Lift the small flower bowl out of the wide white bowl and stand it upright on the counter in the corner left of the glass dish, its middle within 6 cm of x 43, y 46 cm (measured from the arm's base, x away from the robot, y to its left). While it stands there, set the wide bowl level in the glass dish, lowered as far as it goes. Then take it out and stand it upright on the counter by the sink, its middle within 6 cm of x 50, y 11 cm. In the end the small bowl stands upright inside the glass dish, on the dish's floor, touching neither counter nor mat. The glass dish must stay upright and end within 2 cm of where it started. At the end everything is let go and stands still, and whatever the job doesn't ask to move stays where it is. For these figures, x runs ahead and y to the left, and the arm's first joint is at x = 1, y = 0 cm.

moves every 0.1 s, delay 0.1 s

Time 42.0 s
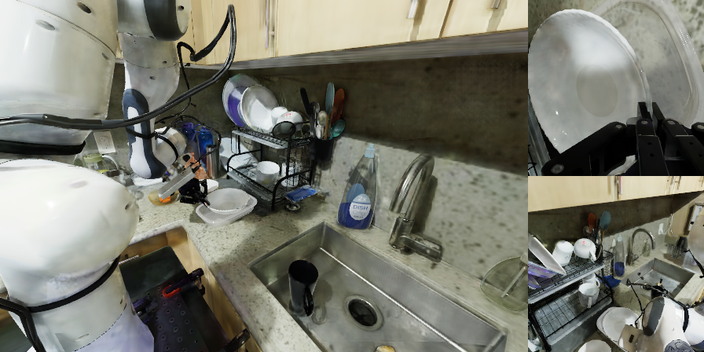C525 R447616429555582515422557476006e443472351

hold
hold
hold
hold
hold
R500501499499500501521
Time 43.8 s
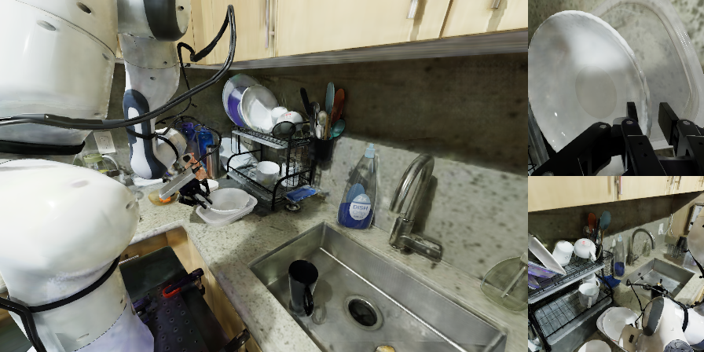C525 R447617428555582515422557476026e443472351

hold
hold
hold
hold
hold
hold
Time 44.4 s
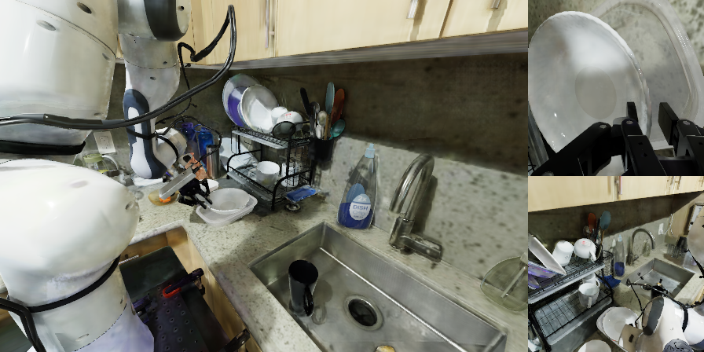C525 R447617428555582515421557476026e443472351

R499500501500500500474
R500500501500500500474
R500500501500500500476
R500500501500500500485
R500500501500500500494
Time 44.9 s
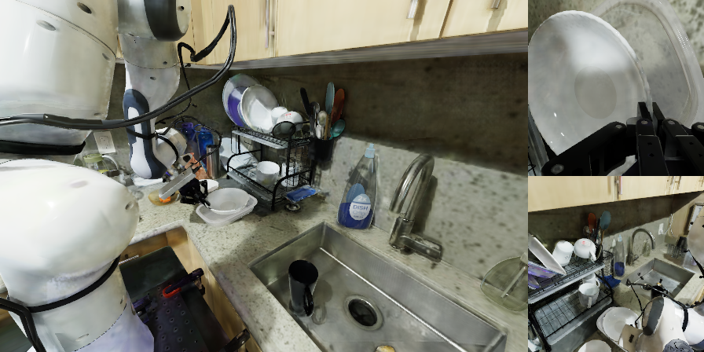C525 R447617429555582515421557476006e443472351

R500500500500500500495
R500500499500500500495
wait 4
R500495499
R500490499
R501477499
R502464498
R511458493
R522455487502499498495
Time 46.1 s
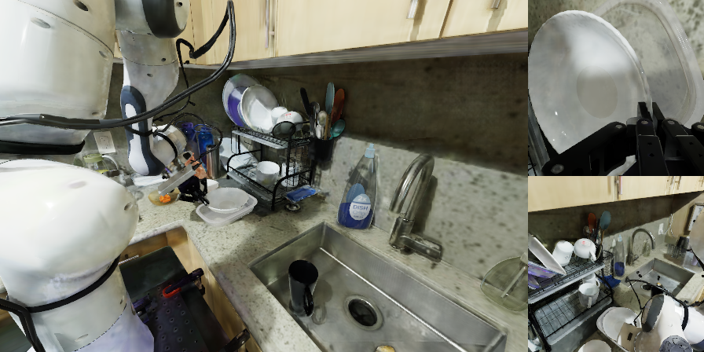C525 R447613429553584513420555476006e443470348

R532464478502500497495
R538473471502500497495
R540481468502500497495
R541485468502500498495
R542486471502500497495
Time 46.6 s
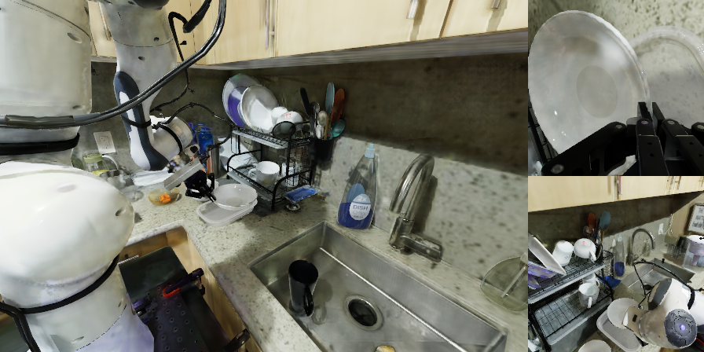C525 R458607420553584511419554477006e443464338

R543486472502499497495
R542486474503499497495
R542485474503499497495
R541485474503499497495
R541485474503499496495
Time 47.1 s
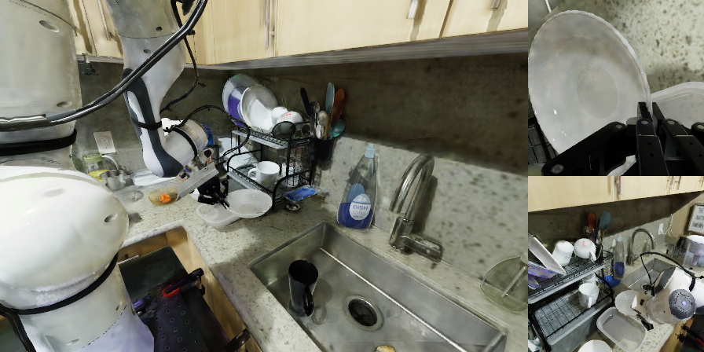C525 R472607410553584510419554479006e445462332

R540488474503499496495
R540492474503499497495
R534503478503499497495
R528513482503500497495
R518521490503500498495
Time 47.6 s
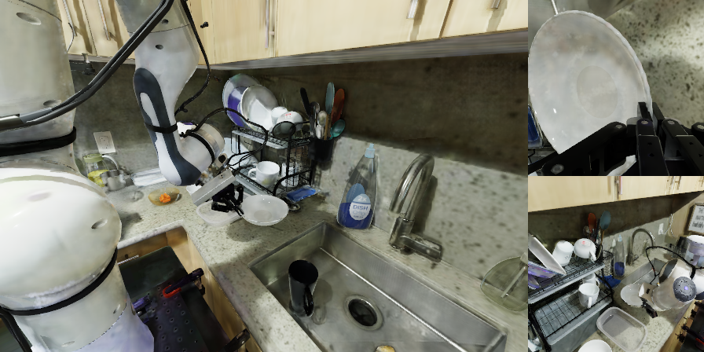C525 R486609401555583510420556478006e448461330

R509526497503500499495
R505527503503500499495
R505518507503501499495
R507514509503501498495
R509510510503501497495
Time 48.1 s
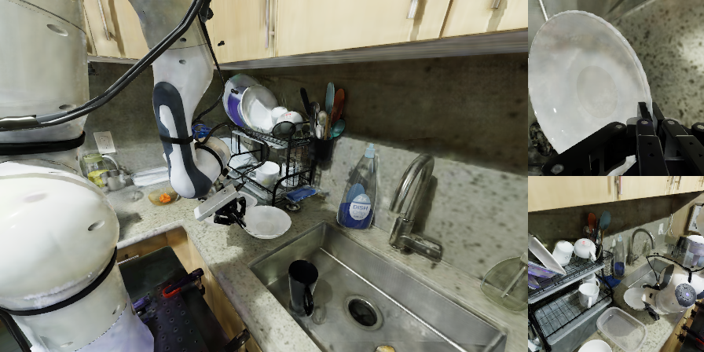C525 R486619398553584510419554478006e453464335

R510508509504500496495
R510507508503500496495
R511506507503500496495
R511506508503501496495
R511505508503501496495
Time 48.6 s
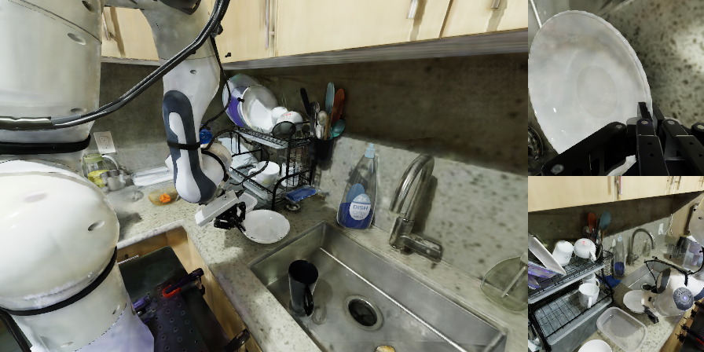C525 R486623398552584510418553478006e455467339

R510505507503501496495
R509504506503500496495
R507503505502500496495
R507503504502500497495
R506502504502501497495
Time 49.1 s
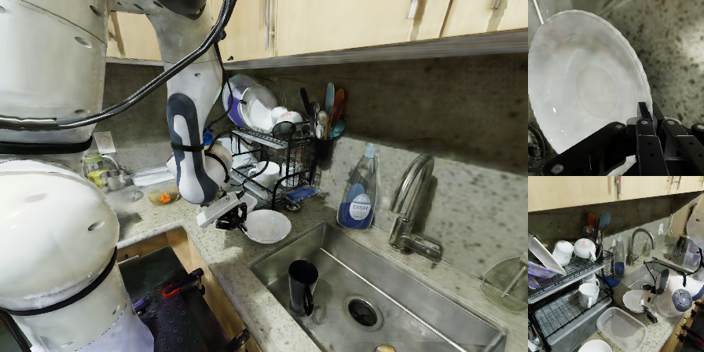C525 R487624399554584511419555478006e456468340

R506502504502501497495
R506502504502501497495
R505502503
R503501503
R501500502
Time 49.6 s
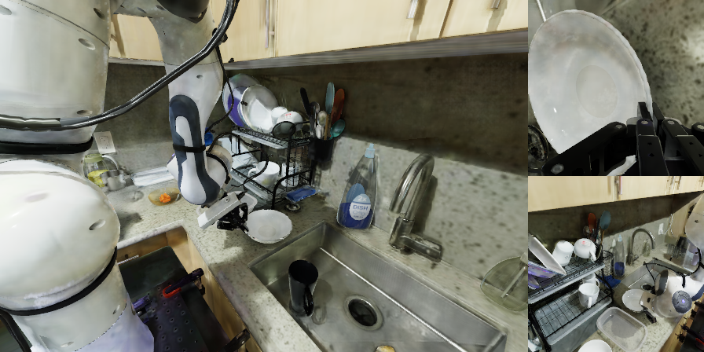C525 R488624400556582512420557480006e457468341

hold
hold
hold
hold
R499499500500499500521
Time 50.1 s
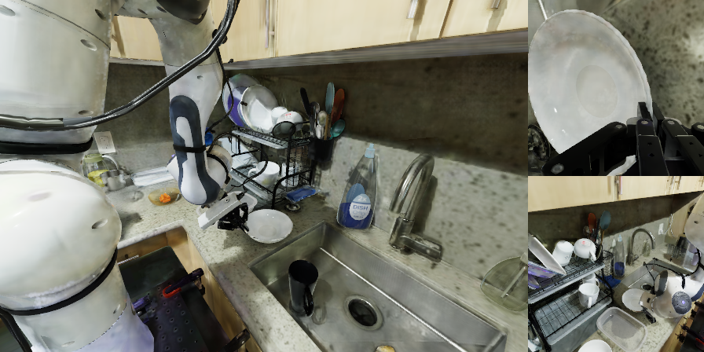C525 R488624400556582512421557480006e456468341

R499497500500499500521
R496492499500500500520
R493487498500500501511
R486475497
R480462496
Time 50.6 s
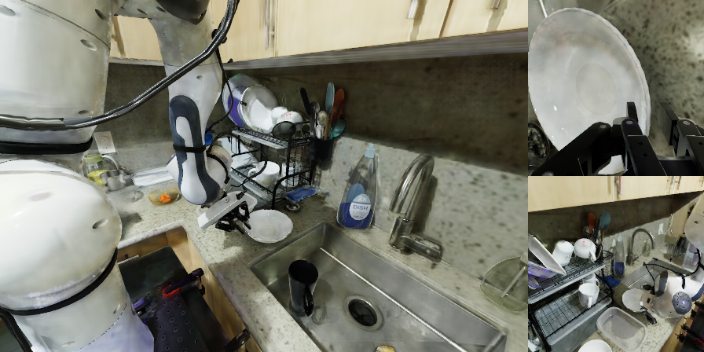C525 R488624401556582512421557480026e455468341

R473453499
R470448503
R467454508499496501500
R465462512498494502500
R463473515498492503500
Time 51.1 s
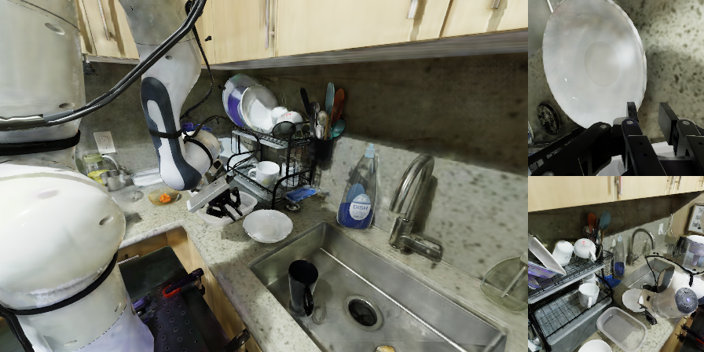C525 R479612405555582513420557481026e448463334

R462481517497490503500
R461487520497490504500
R461489524497489505500
R461491527497489505500
R461492528497489506500
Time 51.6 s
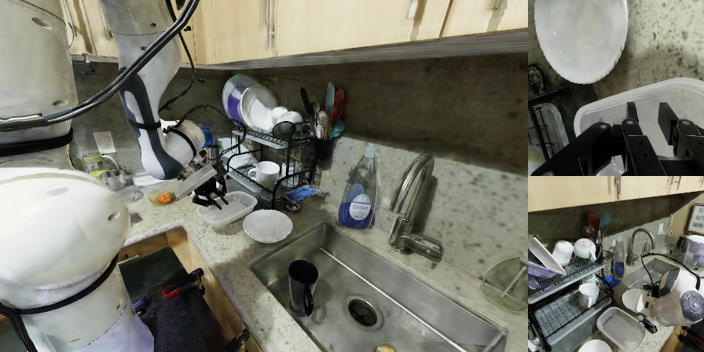C525 R464606415551584518421554470026e443461332

R460495529496489506500
R459497529496489506500
R459498530496489506500
R458498530496489506500
R459498530496489506500
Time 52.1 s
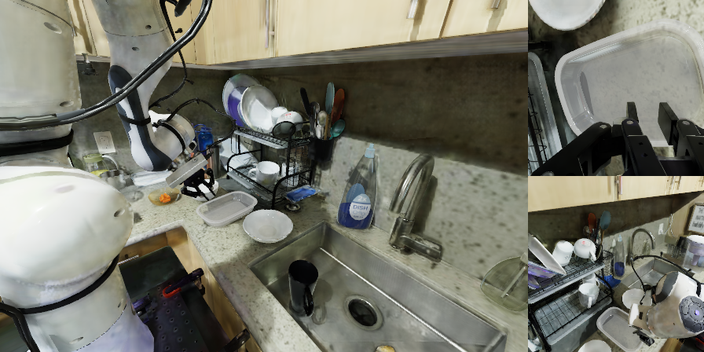C525 R450604425545587522423550459026e441462335

R459498531496489506500
R459498531496489506500
R459498531496489506500
R460498530495489506500
R460498530495490506500
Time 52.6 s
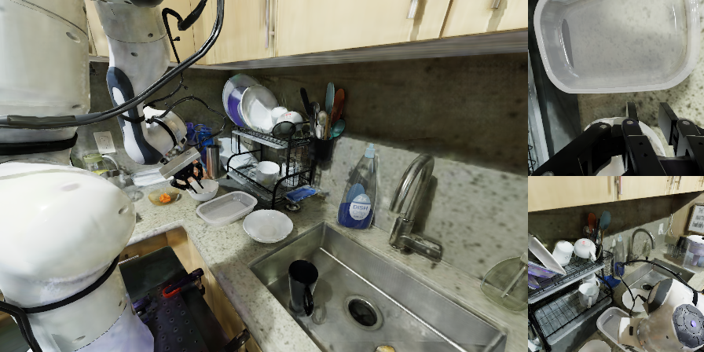C525 R435603437536590526427545449026e441465341

R462499529496491505500
R467500526496493503500
R472501521496494502500
R481501514497496502500
R484500511497497502500
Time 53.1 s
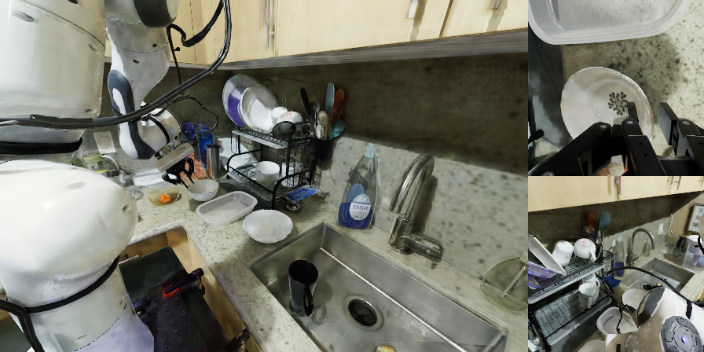C525 R423603446531591527429541442026e441469347

R487500509497498501500
R487499509497499501500
R487498508497499501500
R487498507497499501500
R488498506497498501500
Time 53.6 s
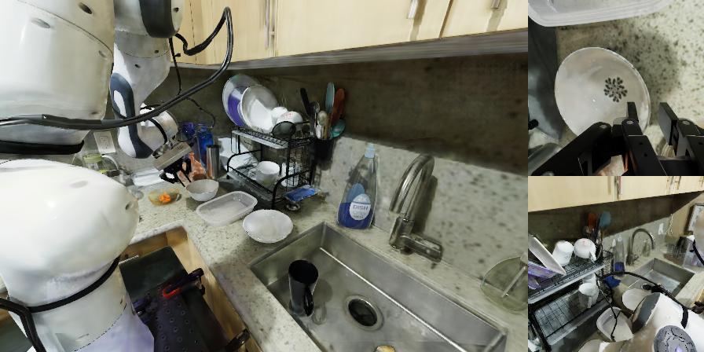C525 R420603449530591527429540442026e441471350

R489498505497498501500
R490498505497498501500
R492498503
R494498501
R496498500
